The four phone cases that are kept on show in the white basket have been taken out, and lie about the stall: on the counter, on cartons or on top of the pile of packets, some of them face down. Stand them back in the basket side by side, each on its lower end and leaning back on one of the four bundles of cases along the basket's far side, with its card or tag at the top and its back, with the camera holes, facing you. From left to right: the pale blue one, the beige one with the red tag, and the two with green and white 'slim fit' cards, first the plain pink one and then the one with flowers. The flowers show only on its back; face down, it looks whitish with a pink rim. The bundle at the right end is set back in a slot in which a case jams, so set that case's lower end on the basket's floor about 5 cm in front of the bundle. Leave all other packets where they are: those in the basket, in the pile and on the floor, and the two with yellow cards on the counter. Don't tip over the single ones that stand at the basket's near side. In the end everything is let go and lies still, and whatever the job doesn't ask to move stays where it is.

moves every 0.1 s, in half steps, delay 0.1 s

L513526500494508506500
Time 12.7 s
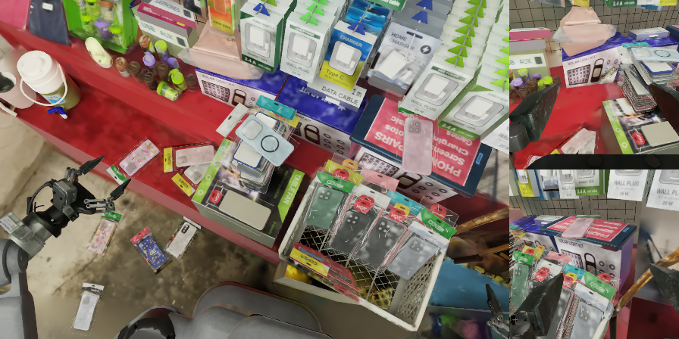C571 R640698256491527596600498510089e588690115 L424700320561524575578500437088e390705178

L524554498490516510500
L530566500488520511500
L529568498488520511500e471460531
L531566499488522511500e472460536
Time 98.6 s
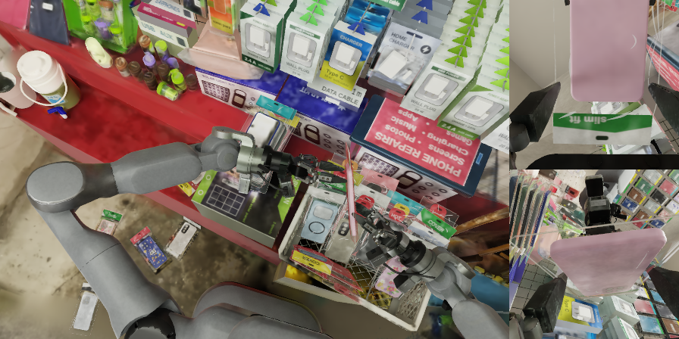C571 R562707298421476556484420443082e646681180 L560694314597497478516580557088e405674297

L509496504
L508496502
L506498503500500500460
L504498503499500498460
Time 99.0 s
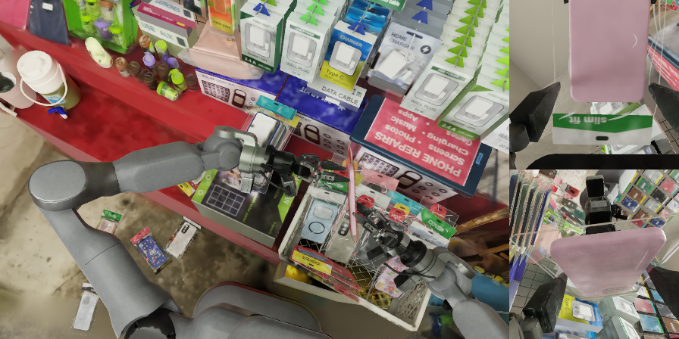C571 R562707299421475556484420443082e646681180 L561694314598497478515580557081e406673298

L503496501499500498460
L503502501500500500460
L503498501500500500460
L500498500500500500463
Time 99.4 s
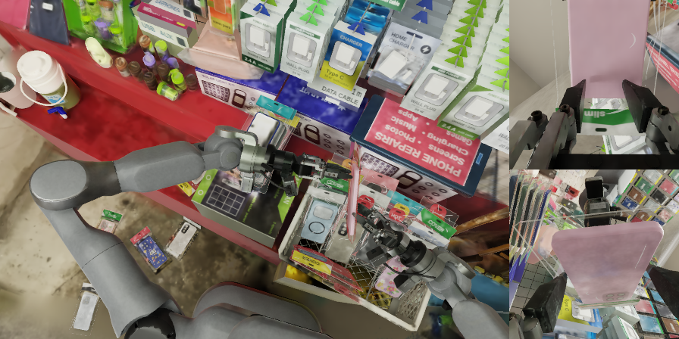C571 R562707298421475556484420443082e646681180 L561694314597497478516581557023e406673298

L500500500500500500477
L500500500500500500492
hold
hold
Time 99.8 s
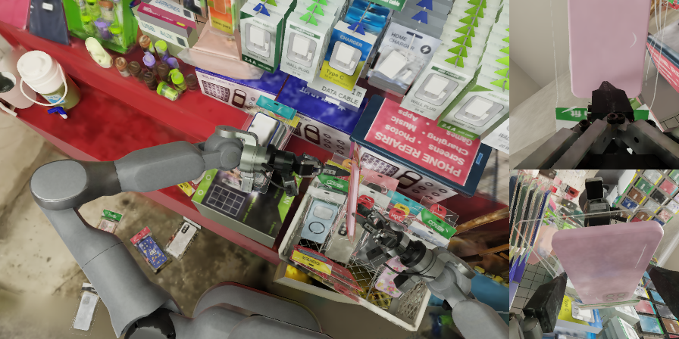C571 R562707298421475556484420443082e646681180 L561694314597497478516581557000e406673298

L489502501500500500526
L480504502500500500526
L476512493499504503540
L475520479501508506540
L485512485502504504540
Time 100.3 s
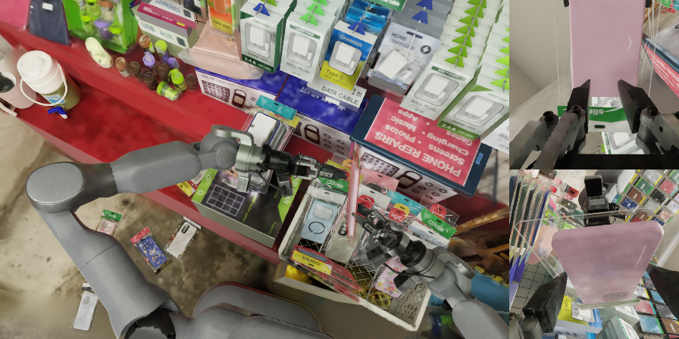C571 R562707298421476556484420443082e646681180 L557696313597499475515581557043e404674296

L493510483499504503540
L498516476500508504531
L499514482500506504519
L505508488499504503508
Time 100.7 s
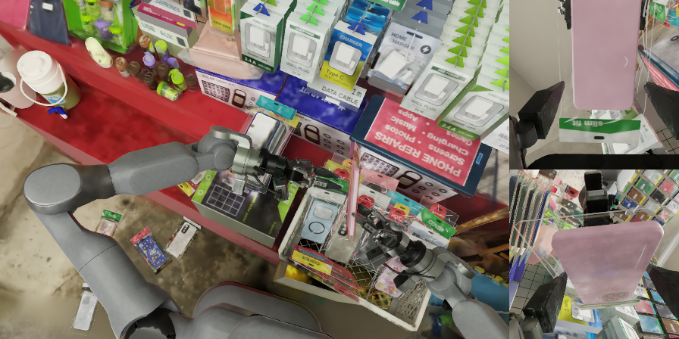C571 R562707298421476556484420443082e646681180 L556698310596501473516581557084e404674296

L508506489501504502500
L509506488
L511504494
L512502496
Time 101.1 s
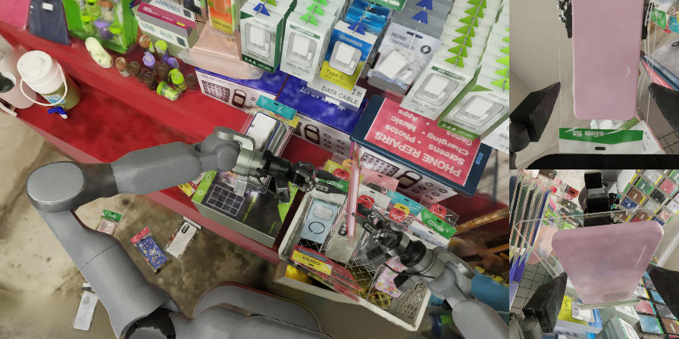C571 R562707298421476556484420443082e646681180 L558699308596502471516581557088e405673297

L510500497
L509500500
L509500500
L505500502
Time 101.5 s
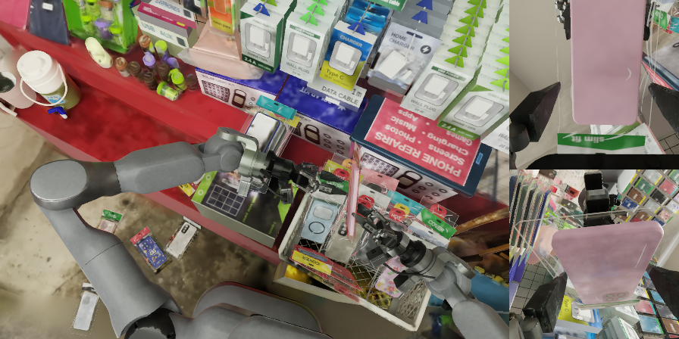C571 R562707298421476556484420443082e646681180 L560699307595502470516581557088e407673298

hold
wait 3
L504502500499502503500
L507502501
L510498501
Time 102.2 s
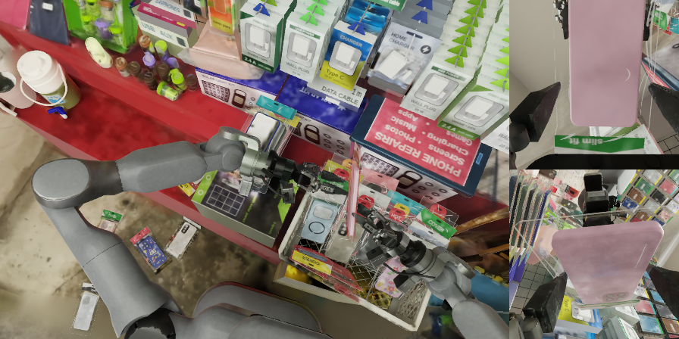C571 R562707298421475556484420443082e646681180 L561699307595503470516581556088e408673299

L510496501
L511498499
L511498499
L511498499
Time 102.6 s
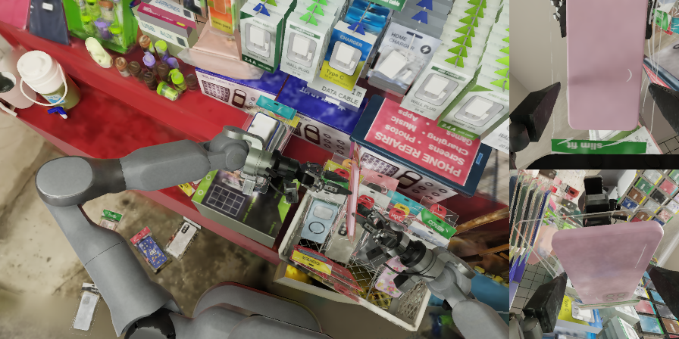C571 R562707298421475556484420443082e646681180 L563699307595503470515581556088e409672300

L511498499
L512498501
L512498501
L507500501
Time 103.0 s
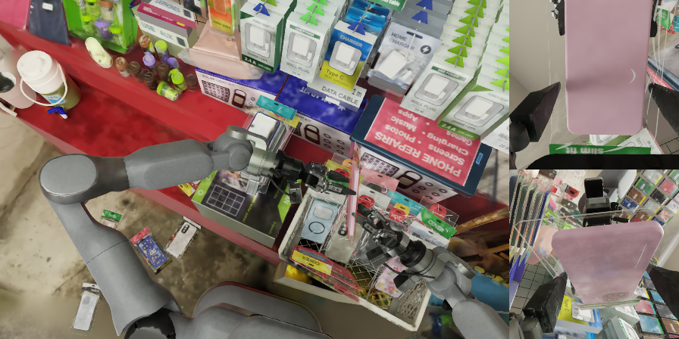C571 R562707298421475556484420443082e646681180 L565698307595503470515581556088e411672301

L504500500
L502500499500500500460
L500500500500500500460
L500500500500500500460
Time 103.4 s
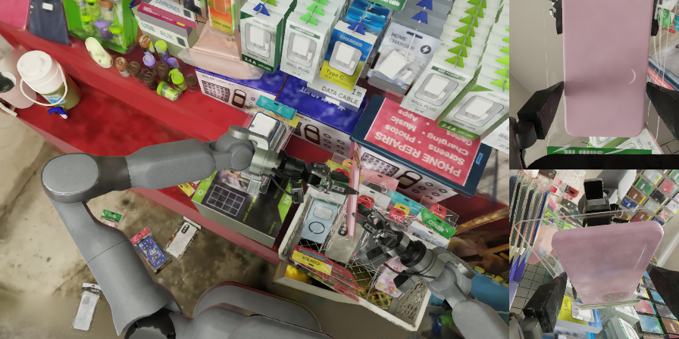C571 R562706298421475556484420443082e646681180 L566698307595503470515581556081e412672301

L500500500500500500460
L500500500500500500460
hold
R500500500500500500514
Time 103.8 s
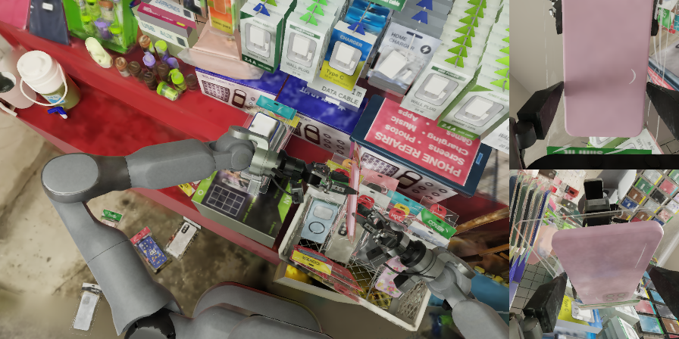C571 R562706298421475556484420443082e646681180 L566698307595503470515581556082e412672301

R500500500500500500508
R500500500500500500507
hold
hold
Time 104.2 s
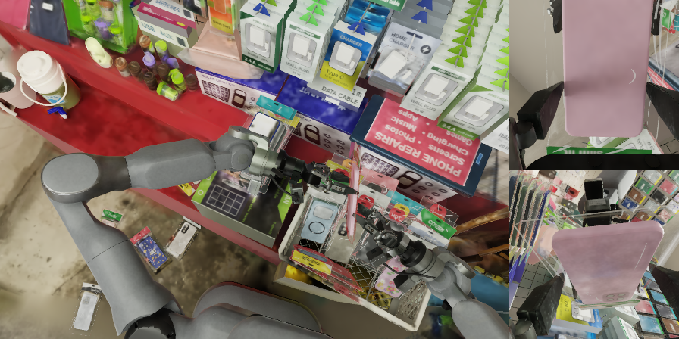C571 R562706298421475556484420443088e646682180 L566698307595503470515581556082e412672301

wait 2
R513500500
R528498496
R546494498
R557488496
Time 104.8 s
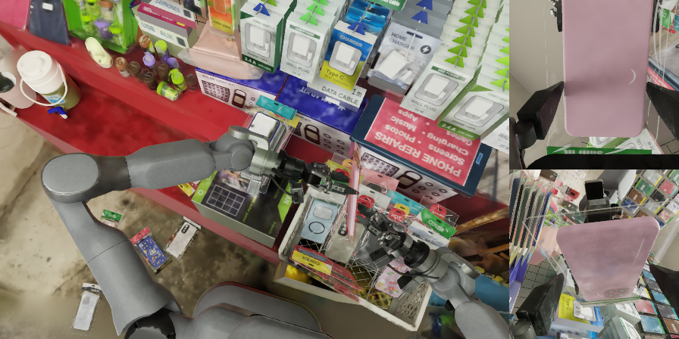C571 R565707297420476555485419443088e646683178 L566698307595503470515581556082e412672301

R549482503501492493500 L485508494504508503490
R537476510500482487500 L471516488508514502490
R515472519499478478500 L467516493511516503490
R496476522498478471500 L468514495513518502490
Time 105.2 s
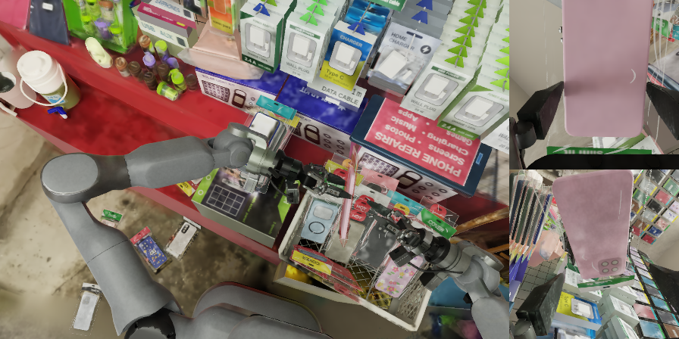C571 R572704297414482548485419443088e646683178 L563700305593506463519579558082e412672301

R485476519499478469500 L476510497512518501490
R486480517500480470500 L481510499510518501490
R492486511499488482500 L488508499507510501490
R493490508499490482500 L490506503507508501490
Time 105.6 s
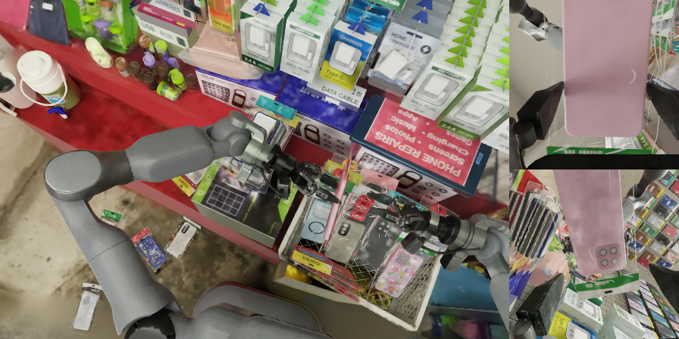C571 R570700301406501535478422441088e646670189 L558703303587510452526574562082e414671302

R491492505498486479500 L488506495507514501490
R490486507501488481500 L493504499505510502490
R493490508500488479500 L492504502507510501490
R494494506498486476500 L489506497507512501490
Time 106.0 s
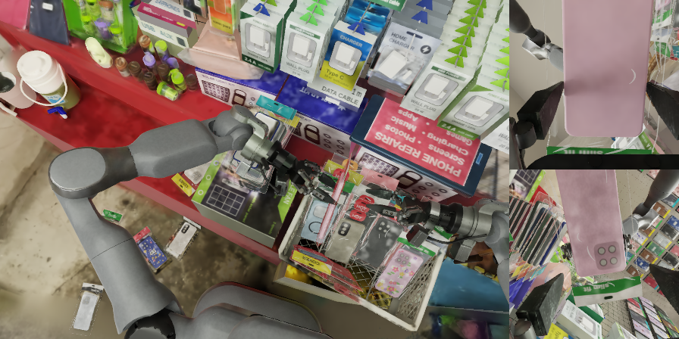C571 R568700301405515526472424441088e645662195 L555703302582512445532571563082e416670304

R495492507500490479500e482440535 L494504501505508502490
R494492506499488478500e474430537 L493504499505508502490e516480505
R495498503496484472500 L492504498507510501490e519480506
R497496504498490480500 L496504500505506502490
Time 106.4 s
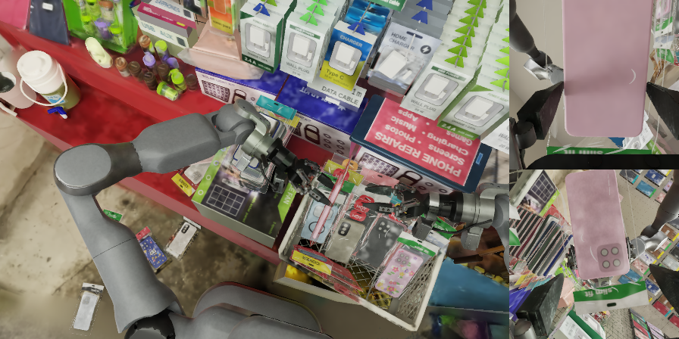C571 R567699302406531516466429439088e642653201 L554704301578515439536569563082e419669305

R500496504501498493500 L497502504
hold
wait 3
R480506509501498497500
R461510516503496496500
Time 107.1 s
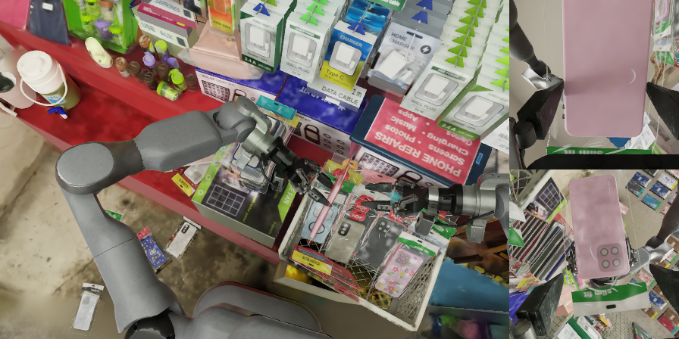C571 R566698303407534515464430438088e640648204 L554705302578516439536568564082e420668305

R465508510503496496500
R472506506e483472523
R471504509e481470524
R477508503
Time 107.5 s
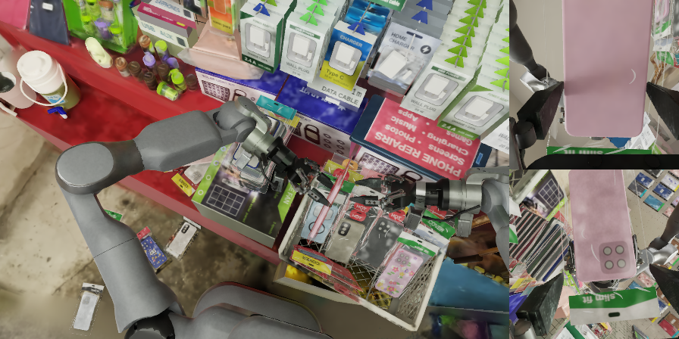C571 R559699306408536515463432437088e637645209 L554705302578516439536568564082e420668305

R483506502
R482504505
R485504501e486482517
R487502500e485480515
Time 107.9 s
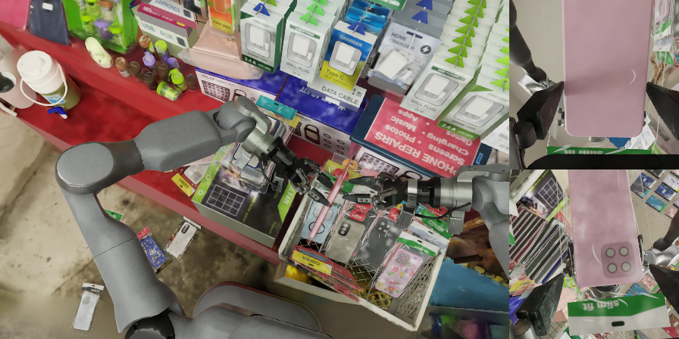C571 R556700307408536515464432437088e635642211 L554705302578516439536568564082e420668305

R489504501
R488502502
R488502502
R486504503
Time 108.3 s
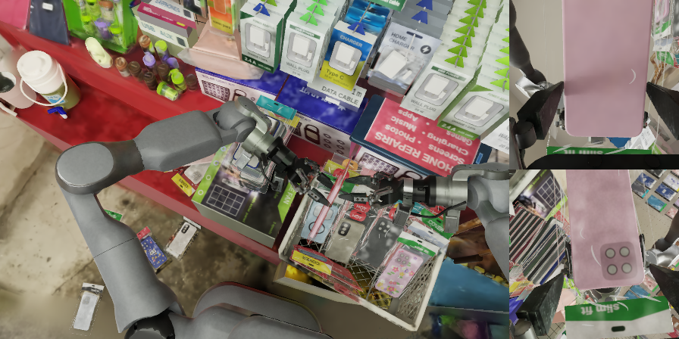C571 R555701307408536514463432437088e634640213 L554705302578516439536568564082e420668305

R486502503e488486516
R487502500e487486514
R493504499
R497502499500498500460
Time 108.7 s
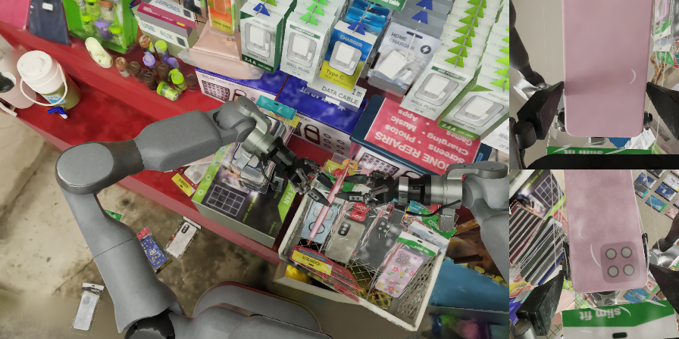C571 R553701308408536514463432437088e632638215 L554705302578516439536568564082e420668305

R497500499500498500460
R498502501500500500460
R500502500500500500460
R500502500500500500460
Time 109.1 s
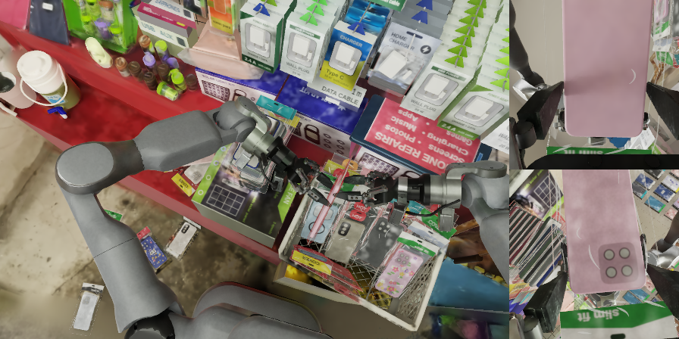C571 R553701308408536514464432437082e632638215 L554705302578516439536568564082e420668305

hold
L502498499500500500514
L502498499500500500508
L500498500500500500506
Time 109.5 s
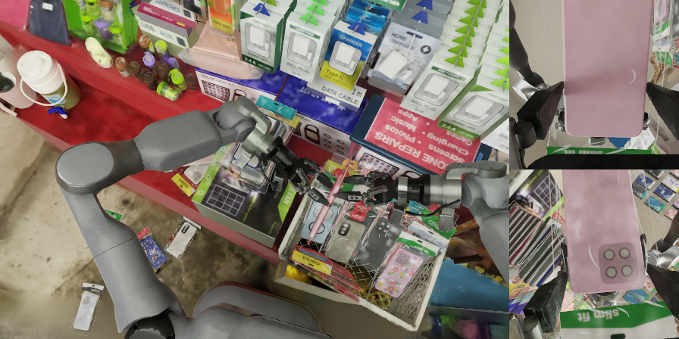C571 R553701308408536514464432437082e632638215 L554705302578516439536568564085e420667305

hold
hold
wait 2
L495500503
L491500505
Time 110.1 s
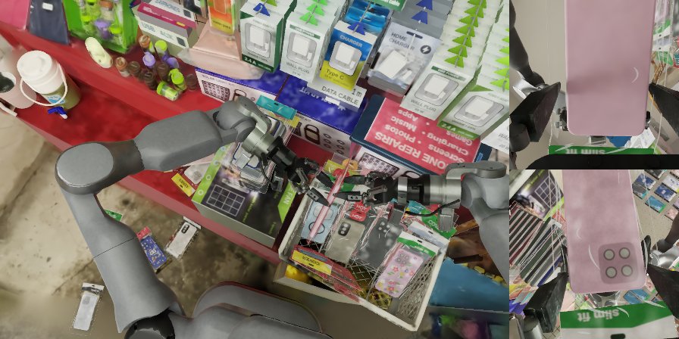C571 R553701308408536514464432437082e632638215 L554704302578516439536568564088e419667305

R518512495495512491490 L474500519
R535528490492524481490 L459498529
R551536484492530477490 L454494536
R545530478491530480490e479462427 L455500535
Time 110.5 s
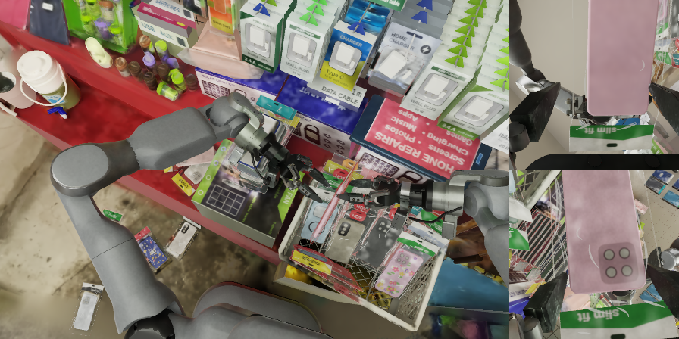C571 R559707307415547524448434446082e631635206 L547703305577516438536568563088e417668303

R545530478490530481490e464448438 L454502536
R547536477488530477490 L454500536
R548538476488530477490 L472500524
R548536474488528477490 L491502512
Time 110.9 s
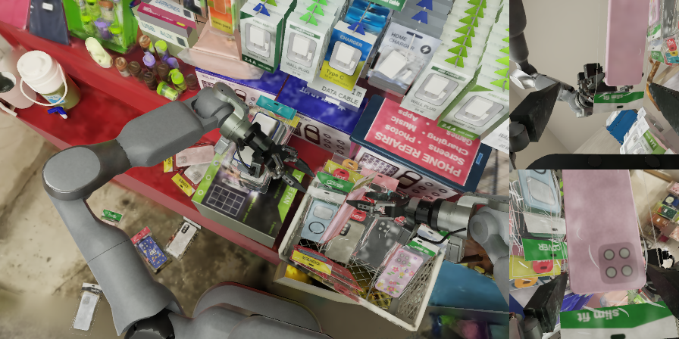C571 R567713304428559536430439462082e626628196 L539703311577516439536568563088e414668302

R548536474488528477490e429434475 L499504503
R549538473488528477490e418426487 L498504501
R555544471484530475490 L498504501
R553544471485530476490
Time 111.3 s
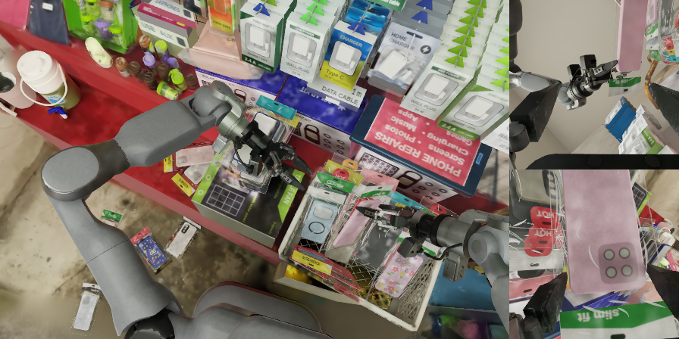C571 R577720300447573544416449484082e615617190 L539703311578516439536568564088e413668301

R548544472485528476490
R547544470485528476490e425454518
R546546471485526476490e423456530
R545550469482526476490
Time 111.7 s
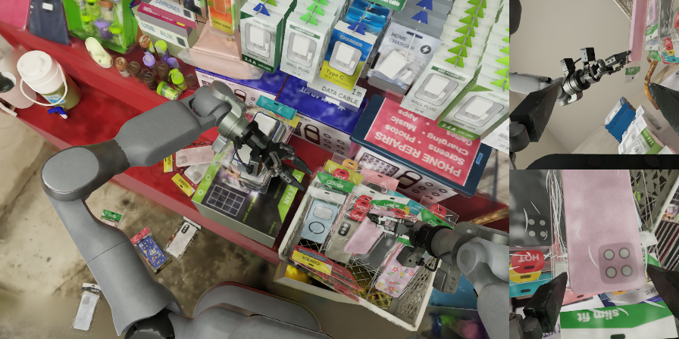C571 R587729295470584545407463507082e601609192 L539703311578516439536568564088e413668301

R540554469482526476490
R536554469482526476490
R524554473483522477490
R519554476483520477490e487498552
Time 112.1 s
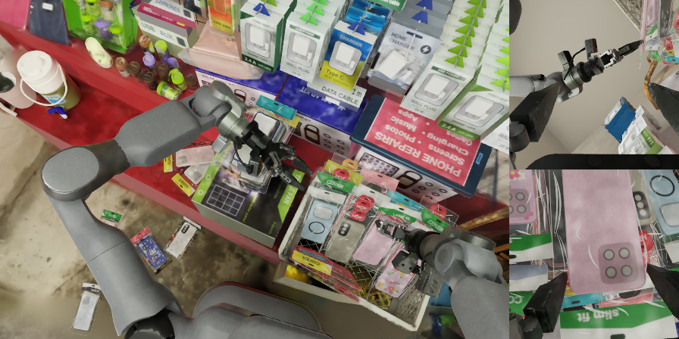C571 R596739290494592539407481530082e589603201 L539703311578516439536568564088e413668301

R509554479482518480490e507506551
R496550484485516485490
R493548488490508490490
R494548489494502494490e543522538
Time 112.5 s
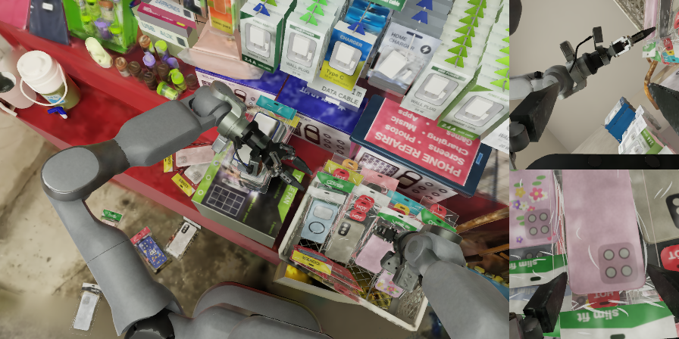C571 R599750287512595528410498544082e588604212 L539703311578516439536568564088e413668301

R493532492e560522511
R485528494
R492526498
R494522494
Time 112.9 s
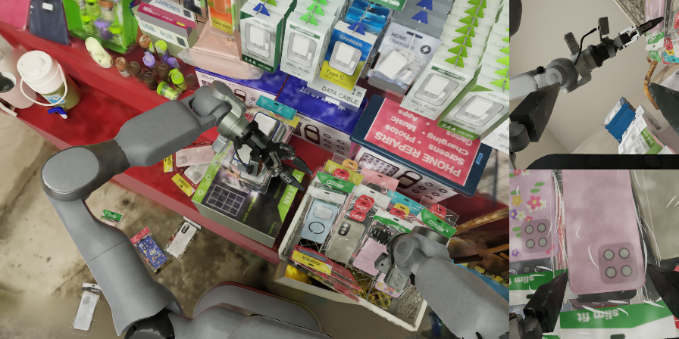C571 R599756286513595528411499545082e594607217 L539703311578516439536568564088e413668301

R494518494e531514506
R495518496e532516505
R494518497
R495514496
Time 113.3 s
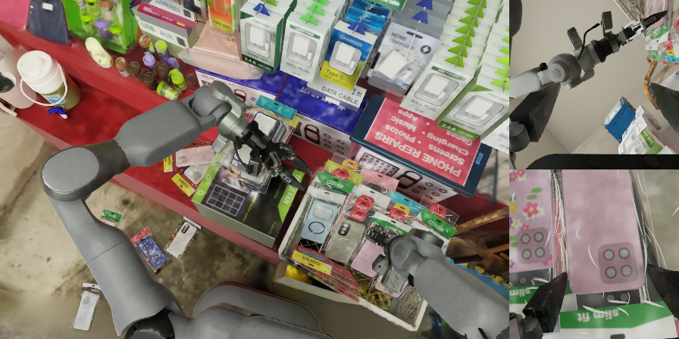C571 R598759286513595527410499545082e597609219 L539703311578516439536568564088e413668301

R496512497
R496512497
R496512497
R496514497
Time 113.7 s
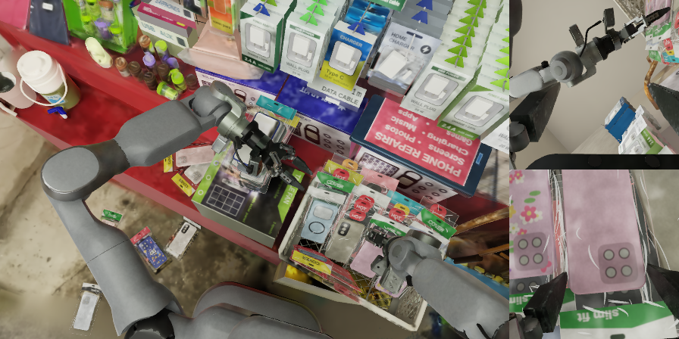C571 R598761285513595527411500545082e598610221 L539703311578516439536568564088e413668301

R496510497
R496504497
hold
hold
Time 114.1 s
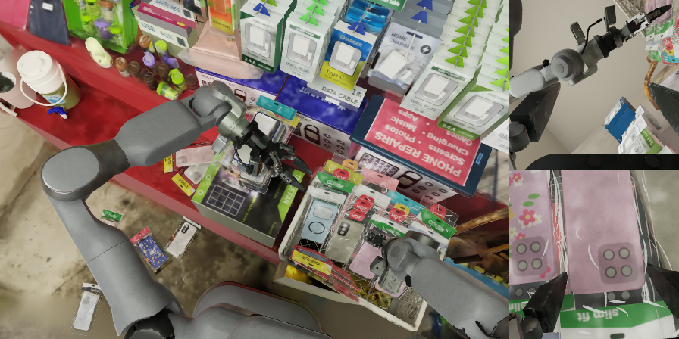C571 R598762285513595527411500545082e599610222 L539703311578516439536568564088e413668301

hold
hold
R498500501500500500514
R500500500500500500508
R500500500500500500506
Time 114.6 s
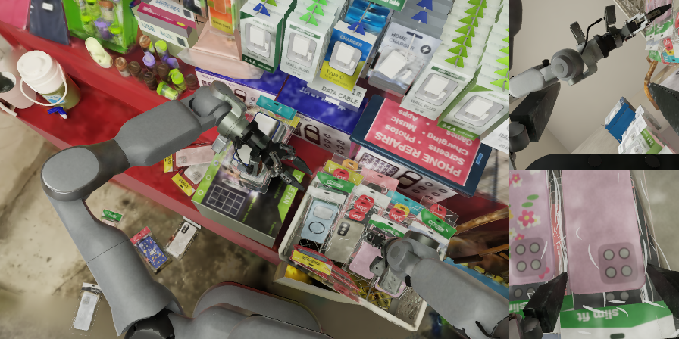C571 R597762285513595527410499544086e599610222 L539703311578516439536568564088e413668301

hold
hold
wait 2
R500486500
R500470500
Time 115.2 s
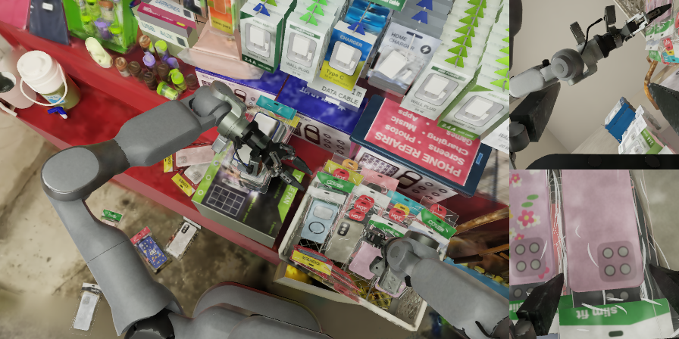C571 R597762285513595527410499544088e598610221 L539703311578516439536568564088e413668301

R501442502
R504424503
R506402506e485478401
R507390508e486484394
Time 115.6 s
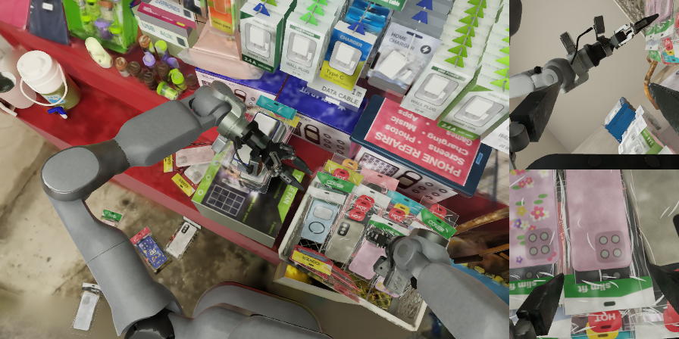C571 R597751283512596525410500544088e595606210 L539703311578516439536568564088e413668301

R500390513
R502398512
R504440512
R506476511e503502485
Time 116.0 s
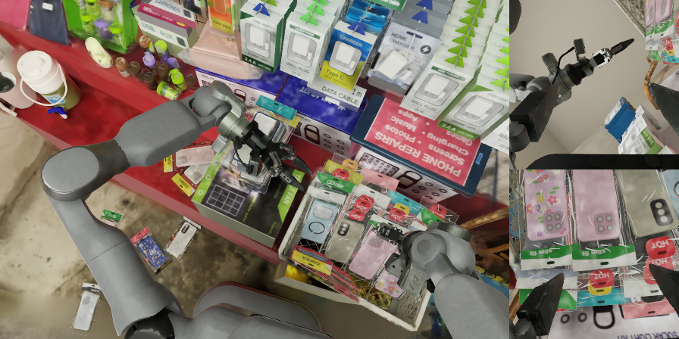C571 R597732284512596526410499545088e591604194 L539703311578516439536568564088e413668301

Re510504497
hold
hold
hold
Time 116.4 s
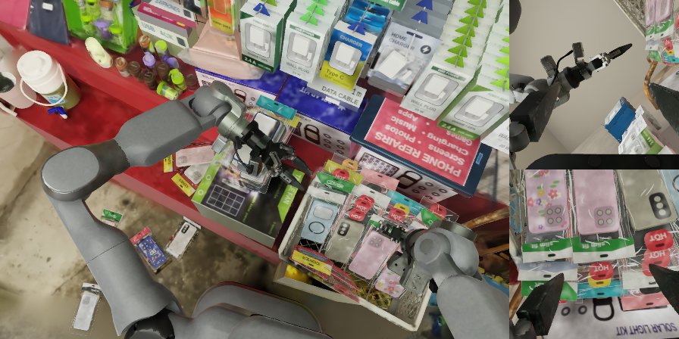C571 R598731285513595527410499545088e592604192 L539703311578516439536568564088e413668301

hold
hold
hold
hold
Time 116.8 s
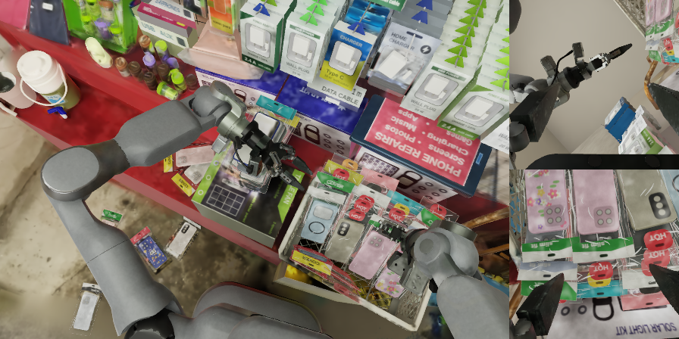C571 R598730285513595527410499544088e592604192 L539703311578516439536568564088e413668301

hold
hold
hold
hold
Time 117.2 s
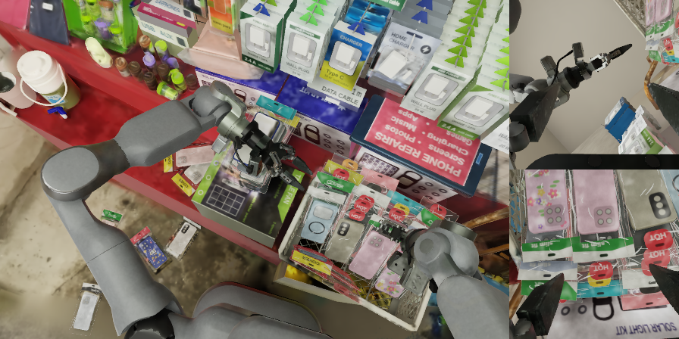C571 R598730285513595527410499544088e592604192 L539703311578516439536568564088e413668301

hold
hold
hold
hold
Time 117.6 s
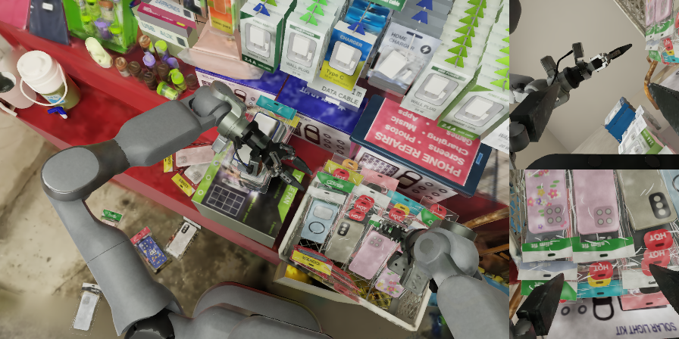C571 R598730285513595527410499544088e592604192 L539703311578516439536568564088e413668301

done
